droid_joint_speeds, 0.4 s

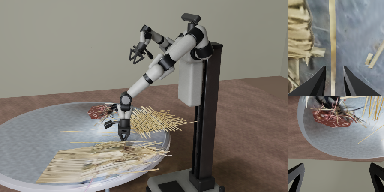R joints 52 78 112 -141 14 -69 -86, 280 -259 343, 56 -3 -83, 1 100 -2, 89. L joints -63 9 -99 -34 100 44 -3, 480 183 12, 7 -2 -100, -31 -95 0, 24. Camera 910 1703 847, -32 -88 -34, -94 34 0

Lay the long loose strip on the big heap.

[0.00, 0.00, 0.00, 0.00, 0.00, 0.00, 0.00, 0.01, 0.00, 0.01, 0.01, -0.02, 0.01, 0.00, 0.00, 0.90]
